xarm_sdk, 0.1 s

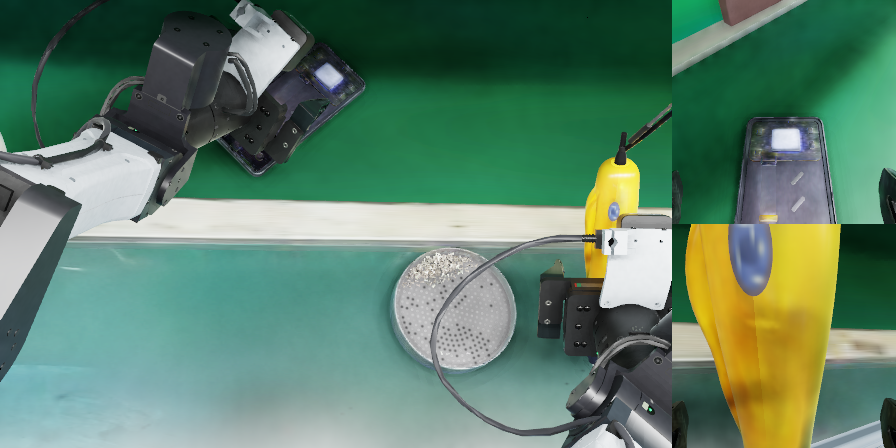R 234 -372 123, 76 -25 -60, -10 -96 28, 98. L 456 -68 88, 61 -64 -46, -73 -68 -1, 98. Camera -6 12 865, 35 -15 -92, -4 -99 15
right.set_servo_cartesian([233.6, -372.4, 122.6, 155.1, -48.5, 13.4])
right.set_gripper_position(846)
left.set_servo_cartesian([455.6, -67.7, 88.2, -179.2, -62.3, -47.5])
left.set_gripper_position(844)

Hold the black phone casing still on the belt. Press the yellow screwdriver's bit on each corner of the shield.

right.set_servo_cartesian([210.3, -359.2, 137.7, 159.1, -47.6, 10.9])
right.set_gripper_position(848)
left.set_servo_cartesian([446.4, -54.3, 90.2, -180.3, -58.5, -45.1])
left.set_gripper_position(849)
